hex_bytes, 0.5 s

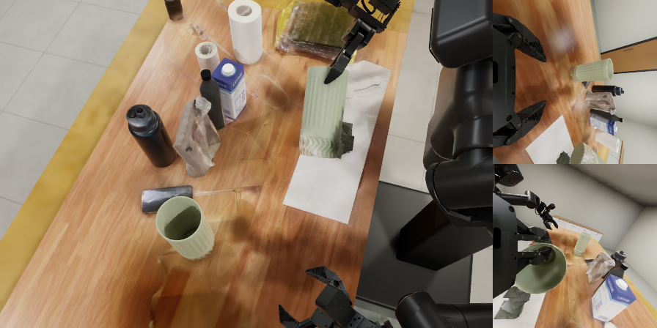R 164 785 620, -56 39 -73, -11 84 53, 9. L 41 907 126, -61 60 52, 66 2 75, 95. Camera 1062, -6 90 44, 100 6 0

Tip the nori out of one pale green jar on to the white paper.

8C37FD79A5366E84C8FFF800800800800800800000
